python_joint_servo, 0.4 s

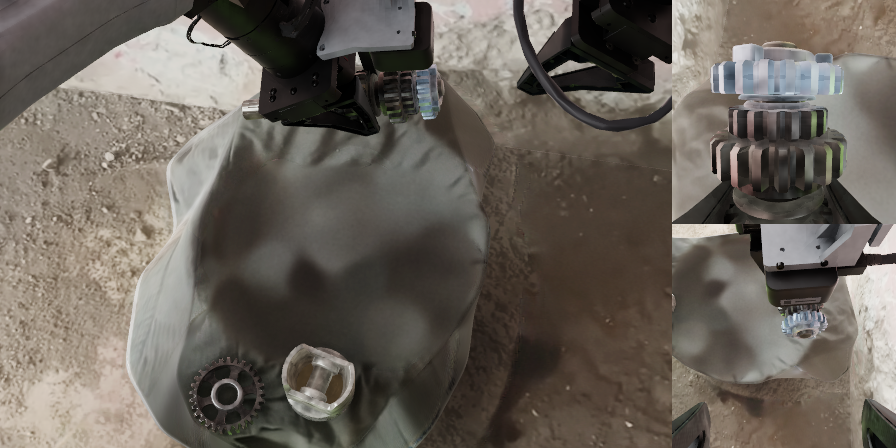R joints 14 111 112 -80 -31 -67, 368 -125 220, 3 53 -84, 100 -9 -2, 73. L joints -30 129 107 -51 31 56, 392 -13 85, -3 -57 -82, -100 1 3, 39. Camera 25 -15 702, 39 3 -92, 4 -100 -2
right.servo_j([0.253, 1.941, 1.959, -1.391, -0.534, -1.167])
right.gripper.move(0.073)
left.servo_j([-0.520, 2.251, 1.872, -0.892, 0.538, 0.972])
left.gripper.move(0.039)

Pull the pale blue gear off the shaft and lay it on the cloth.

right.servo_j([0.291, 1.961, 1.971, -1.358, -0.525, -1.122])
right.gripper.move(0.072)
left.servo_j([-0.429, 2.167, 1.637, -0.639, 0.815, 0.994])
left.gripper.move(0.000)
